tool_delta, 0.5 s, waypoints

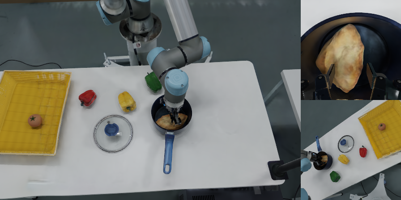R 81 959 391, 0 100 0, -28 0 96, 58. Camera 1011, -1 90 44, 100 1 0

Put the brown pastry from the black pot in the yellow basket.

R500500520500500500460
